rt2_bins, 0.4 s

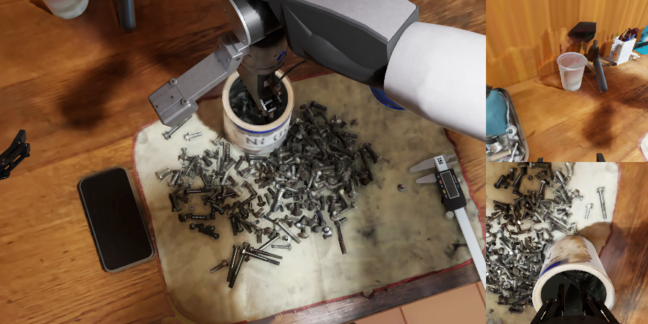R 483 -27 109, -1 -1 -100, 93 36 -1, 18. L 466 331 127, 79 -21 -58, -25 -97 1, 70. Camera 115 37 1056, 29 -3 -96, -12 -99 0

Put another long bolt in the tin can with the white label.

0 96 125 158 152 136 95 216 128 128 128 128 128 128 0
